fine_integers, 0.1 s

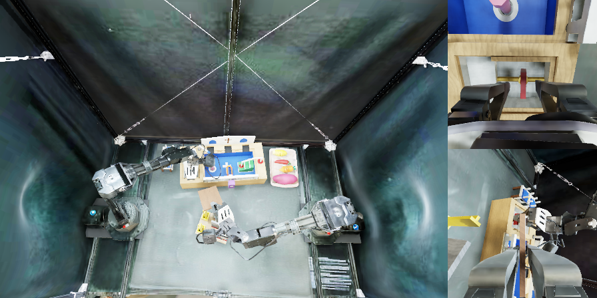R 22 50 245, 64 58 -50, 50 18 85, 6. L 227 171 86, 0 0 -100, -99 -10 0, 35. Camera -198 29 1249, 43 -2 -90, 2 -100 3
2212,5022,24468,12359,21530,13591,577,22681,17079,8553,23322,-21040,54,3538

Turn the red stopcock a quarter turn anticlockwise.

2235,5026,24482,12378,21519,13598,0,22549,17129,8166,23315,-21058,-109,3572
